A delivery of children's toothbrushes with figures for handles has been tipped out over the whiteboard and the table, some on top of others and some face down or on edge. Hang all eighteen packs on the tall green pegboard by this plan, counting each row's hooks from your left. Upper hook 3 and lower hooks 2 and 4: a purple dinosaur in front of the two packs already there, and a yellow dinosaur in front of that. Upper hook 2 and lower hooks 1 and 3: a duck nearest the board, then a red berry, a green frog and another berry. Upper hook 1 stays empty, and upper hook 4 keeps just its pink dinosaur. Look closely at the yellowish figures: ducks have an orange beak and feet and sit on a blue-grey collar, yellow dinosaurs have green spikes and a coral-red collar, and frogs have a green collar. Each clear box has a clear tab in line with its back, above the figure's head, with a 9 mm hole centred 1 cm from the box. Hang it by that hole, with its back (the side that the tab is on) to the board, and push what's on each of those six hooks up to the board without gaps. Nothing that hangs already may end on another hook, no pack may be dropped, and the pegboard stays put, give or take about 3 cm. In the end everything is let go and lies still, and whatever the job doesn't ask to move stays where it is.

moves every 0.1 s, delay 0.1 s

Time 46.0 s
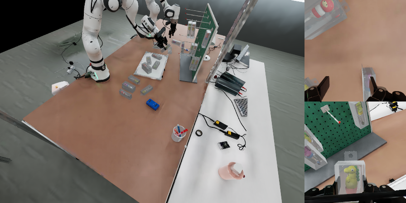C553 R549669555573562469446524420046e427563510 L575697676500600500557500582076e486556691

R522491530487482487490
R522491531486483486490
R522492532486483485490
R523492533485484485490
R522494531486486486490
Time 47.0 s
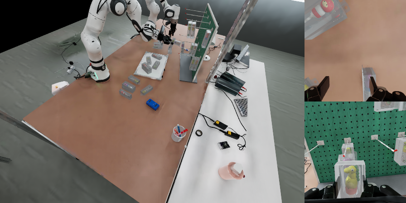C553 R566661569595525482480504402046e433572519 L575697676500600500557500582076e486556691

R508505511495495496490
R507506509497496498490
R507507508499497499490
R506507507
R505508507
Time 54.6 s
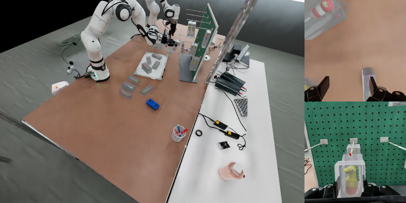C553 R577666571597519485485499401046e440581522 L575697676500600500557500582076e486556691

R505503500
R506503499
R507502499
R507501499
R505500500
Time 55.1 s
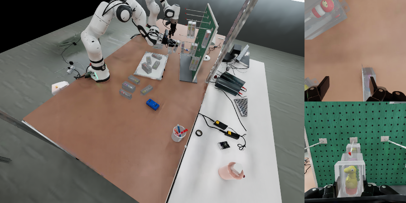C553 R579667571597519485485500401046e441583522 L575697676500600500557500582076e486556691

R503500501
hold
hold
hold
hold
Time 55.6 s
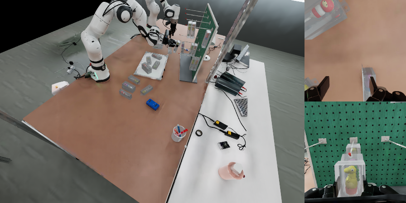C553 R580667571597519485485500401046e442584522 L575697676500600500557500582076e486556691

R510499499499500498490
R521499497499501496490
R532500495498501491490
R539502493497501487490
R542504493498502485490
R540505494499502485490
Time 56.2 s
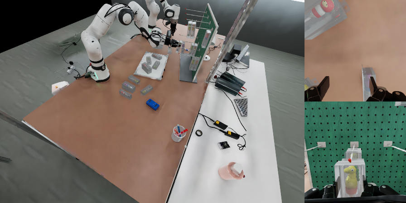C553 R587667569598512485486497401046e445589523 L575697676500600500557500582076e486556691

R530503497501502489490
R526500499502501492490
R523498499503501495490
R521498498503500496490
R516498498502500498490
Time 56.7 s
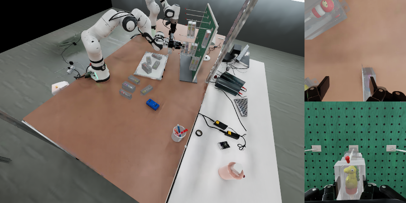C553 R598668568599502484484496401046e450601525 L575697676500600500557500582076e486556691

R515499499
R513498499
R513498500
R511499500
R511499500
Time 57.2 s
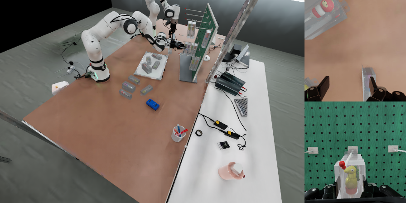C553 R602668567599501484484498401046e453605524 L575697676500600500557500582076e486556691

R511500500
R510500500
R508500500
R505500500
R503500501
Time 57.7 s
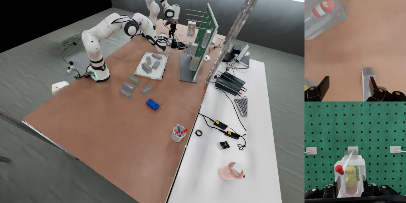C553 R605668567599501484484498401046e454608524 L575697676500600500557500582076e486556691

R502499500
R502499500
R502499500
hold
hold
hold
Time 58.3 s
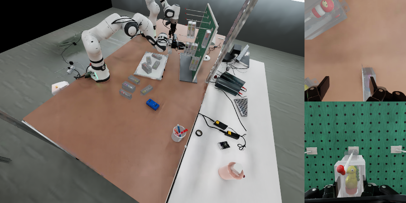C553 R606668567599501485485498401046e454609524 L575697676500600500557500582076e486556691

hold
hold
R501500499501501500527
R501500499501501500527
R500500499501501500527
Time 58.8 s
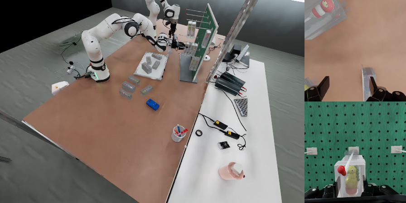C553 R606668567599501485485498401049e454609524 L575697676500600500557500582076e486556691

R500501498500501500519
R498503499500500501506
R497504500
R497503501
R497502501
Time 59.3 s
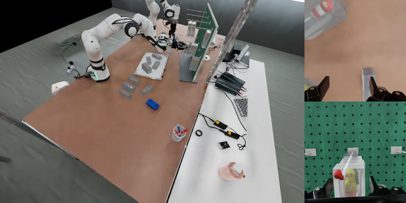C553 R607668567599500484484498401072e454610523 L575697676500600500557500582076e486556691

R498501500
R498500500
R498500499
R498500499
R483500501
R468500503
R464498504
R459495492501504503500
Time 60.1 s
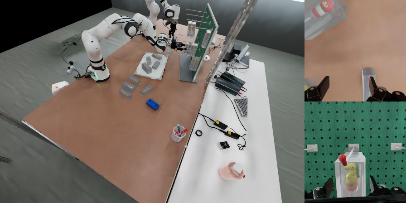C553 R604670568599502485485497401072e453608524 L575697676500600500557500582076e486556691

R457494478503507506500
R460495469503509508500
R460495461504510509500
R460497457505511509500
R459499454506512509500
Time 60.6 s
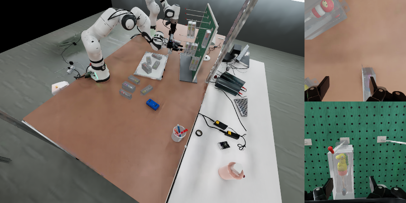C553 R592672562597512477477500403072e449596523 L575697676500600500557500582076e486556691

R468497464504509506500
R468498463504510505500
R467499461505512505500
R464501456506514506500
R463501454506515506500
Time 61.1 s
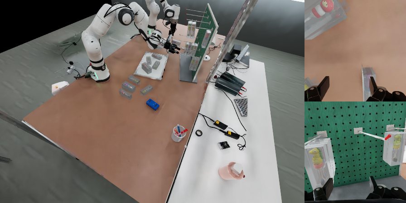C553 R582675550591524466465504407072e445586520 L575697676500600500557500582076e486556691

R462499452506515505500
R464498454506515505500
R463498454507516504500
R463499453507517504500
R466498457506516503500
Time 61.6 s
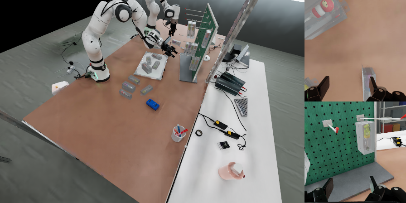C553 R572679536581536453447508415072e442580515 L575697676500600500557500582076e486556691

R466498457506517502500
R465499456507518502500
R469498461506517501500
R468498459507518500500
R467499457507520500500
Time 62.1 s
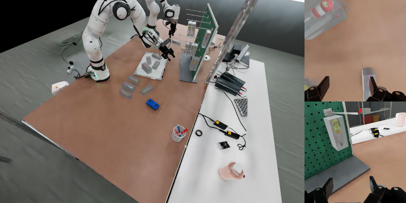C553 R562682523568545442431510428072e440575512 L575697676500600500557500582076e486556691

R471498463506517499500
R470498462507518499500
R468499459508520498500
R472497466506517498500
R471497463506519498500
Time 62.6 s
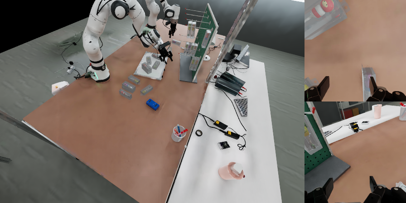C553 R553685511553553434417514446072e439573508 L575697676500600500557500582076e486556691

R468498461507521498500
R465500457509524497500
R464500455509525497500
R464500455510526497500
R464500456510526497500
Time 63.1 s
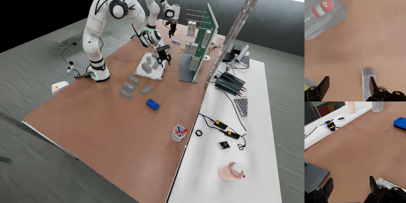C553 R544689498534562429406518470072e439571504 L575697676500600500557500582076e486556691

R464500457510526496500
R464501459510526496500
R465502460510526497500
R466503462510525497500
R467503463511525497500
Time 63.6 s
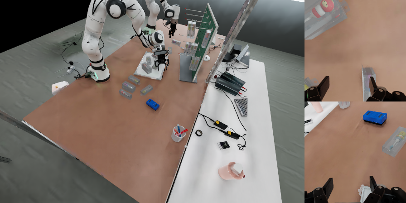C553 R534692485512571431402520503072e438568498 L575697676500600500557500582076e486556691

R468504464511525498500
R468505464511525499500e490490487
R469505464510525499500e491491489
R470505466509525501500
R469506467508524503500
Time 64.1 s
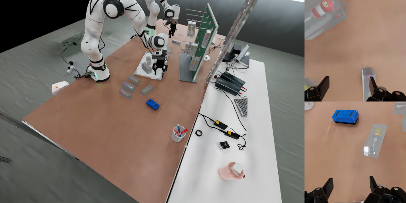C553 R525696472492581442408516536072e437567493 L575697676500600500557500582076e486556691

R471506470507523504500
R474506471505521505500
R477505475503518506500
R481505480501514507500
R486506484500510507500
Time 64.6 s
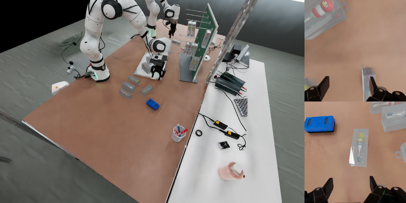C553 R516699463475586455421508560072e438567488 L575697676500600500557500582076e486556691

R490506487499508507500e511511504
R492507488499507507500e512511506
R493506487498506507500
R494504489498505507500
R494504490498505506500
